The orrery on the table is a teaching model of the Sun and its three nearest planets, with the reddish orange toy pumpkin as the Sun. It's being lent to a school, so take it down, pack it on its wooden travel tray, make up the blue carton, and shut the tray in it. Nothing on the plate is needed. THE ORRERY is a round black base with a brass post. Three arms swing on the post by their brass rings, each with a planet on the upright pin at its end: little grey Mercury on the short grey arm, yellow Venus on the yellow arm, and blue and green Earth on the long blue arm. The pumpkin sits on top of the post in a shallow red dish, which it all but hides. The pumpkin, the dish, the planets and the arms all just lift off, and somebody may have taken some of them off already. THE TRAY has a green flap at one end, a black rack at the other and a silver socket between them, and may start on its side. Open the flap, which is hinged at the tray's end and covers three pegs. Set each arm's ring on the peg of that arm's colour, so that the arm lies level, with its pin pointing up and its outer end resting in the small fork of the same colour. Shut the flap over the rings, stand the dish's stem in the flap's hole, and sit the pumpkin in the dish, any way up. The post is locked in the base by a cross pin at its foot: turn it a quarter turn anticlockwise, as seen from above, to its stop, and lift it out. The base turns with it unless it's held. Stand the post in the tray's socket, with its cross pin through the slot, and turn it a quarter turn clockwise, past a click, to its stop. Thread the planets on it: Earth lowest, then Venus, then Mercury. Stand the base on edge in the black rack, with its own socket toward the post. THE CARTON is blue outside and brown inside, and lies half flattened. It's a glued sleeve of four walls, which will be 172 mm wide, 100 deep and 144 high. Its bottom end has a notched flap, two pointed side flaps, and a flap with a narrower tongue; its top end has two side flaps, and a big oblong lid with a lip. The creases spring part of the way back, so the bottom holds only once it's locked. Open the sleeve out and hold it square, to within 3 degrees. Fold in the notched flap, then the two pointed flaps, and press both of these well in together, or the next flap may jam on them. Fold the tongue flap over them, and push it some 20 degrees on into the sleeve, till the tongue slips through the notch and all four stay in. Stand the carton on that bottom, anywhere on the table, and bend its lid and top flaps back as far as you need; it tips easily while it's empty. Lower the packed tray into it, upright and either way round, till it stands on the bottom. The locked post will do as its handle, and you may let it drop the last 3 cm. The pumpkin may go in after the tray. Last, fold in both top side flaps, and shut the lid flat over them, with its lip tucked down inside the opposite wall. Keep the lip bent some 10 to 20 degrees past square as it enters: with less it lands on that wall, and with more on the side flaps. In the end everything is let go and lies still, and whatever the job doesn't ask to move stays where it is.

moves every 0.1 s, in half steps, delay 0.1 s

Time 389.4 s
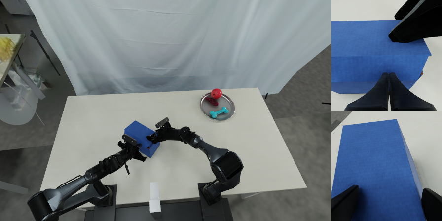C556 R487725357426561528560542568073 L472722340542564564584499446000

R500500502 L501516512
R498500504 L501518512
R498498504 L501516512
R497496506 L501516512
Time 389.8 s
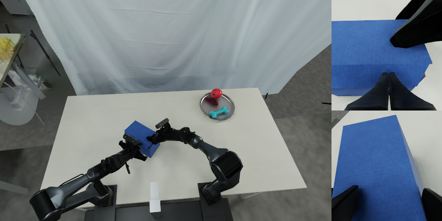C556 R487727357426561527560542568073 L473724341542564565584499446000

R500496504 L501514512
R498494504 L501512512
R498494502 L499508510
R498494502 L499506508
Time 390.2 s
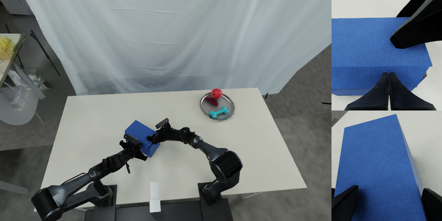C556 R487727357426562528561541568073 L473725342542564565584500446000

R498494502 L499506506
R498494502 L499506506
R498494500 L499506506
R498494500 L499504506
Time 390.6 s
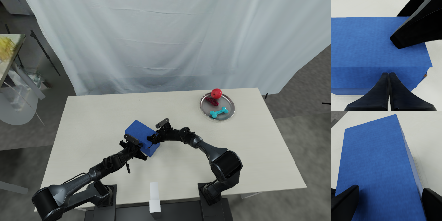C556 R487727357426561529561542567073 L473725342541564564584500446000

R498496500 L500502504
R496496500
R496496498
R496496498
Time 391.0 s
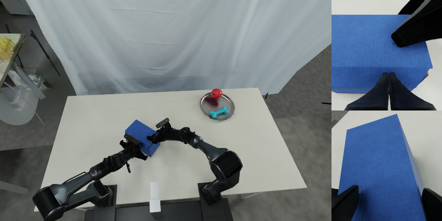C556 R487727357426561529561542567073 L473726343541565564584500446000

R496496498
R496496498
R498496498
R498496498
R498496498 L491492487
R498496500 L484488474
R498496500 L484494474
R498492500 L478494476485500511500
R498488500 L474496476474500518500
